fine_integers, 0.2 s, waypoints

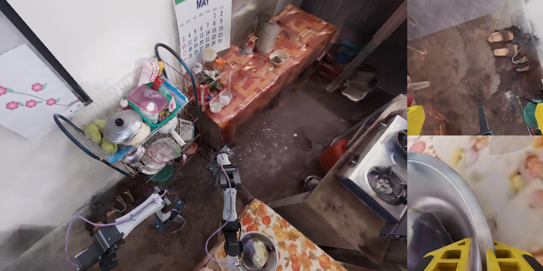R -431 131 -150, -67 31 -68, 65 68 -34, 9. L 43 500 110, 17 45 -88, 95 -31 2, 94. Camera -207 154 1080, 29 -31 -90, -74 -68 0
-43066,13139,-15031,-10121,-20824,251,906,4252,49995,11028,-22611,-16532,-5978,9423

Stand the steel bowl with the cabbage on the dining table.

-43066,13139,-15031,-10121,-20824,251,3746,4267,50006,11052,-22591,-16596,-5929,9440
